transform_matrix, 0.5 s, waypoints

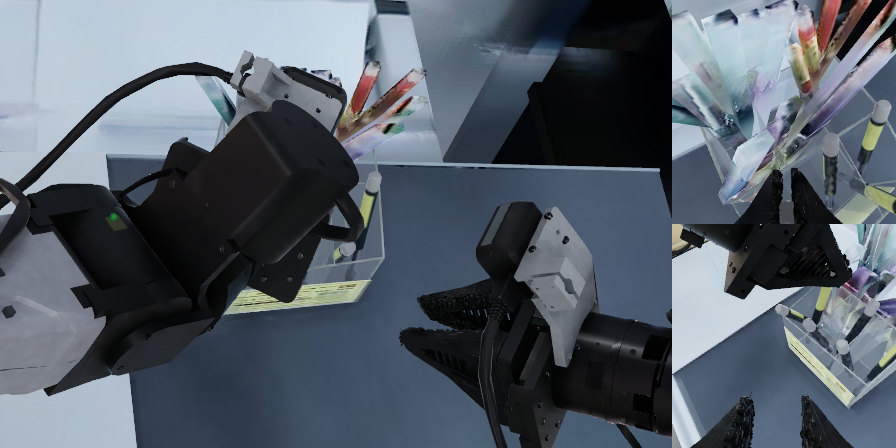R 232 -244 165, 49 68 -55, 81 -58 0, 26. L 350 -165 131, 67 -45 -59, -51 -86 7, 7. Camera -8 -2 717, 47 -29 -83, -14 -96 26
right matrix: 0.321 0.811 0.489 0.232 0.445 -0.585 0.678 -0.244 0.836 0.000 -0.549 0.165; gripper: 0.026
left matrix: 0.535 -0.514 0.671 0.350 -0.257 -0.855 -0.450 -0.165 0.805 0.069 -0.590 0.131; gripper: 0.007

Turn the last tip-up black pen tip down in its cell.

right matrix: 0.320 0.811 0.489 0.232 0.446 -0.585 0.678 -0.244 0.836 0.001 -0.549 0.165
left matrix: 0.534 -0.514 0.671 0.350 -0.256 -0.855 -0.451 -0.165 0.806 0.069 -0.588 0.131; gripper: 0.021
